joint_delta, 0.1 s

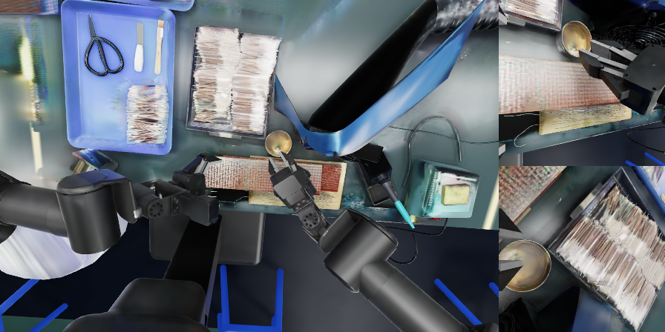R joints 96 -90 -52 -137 -67 22 -18, 279 -244 76, 44 34 -83, 63 -78 2, 23. L joints -40 30 -72 -132 40 70 -8, 227 -104 111, 0 -64 -77, -100 0 0, 104. Camera 447 -154 797, -25 -2 -97, 7 -100 1

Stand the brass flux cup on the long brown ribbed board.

R508484507499470476456499 L497515506487505500495500
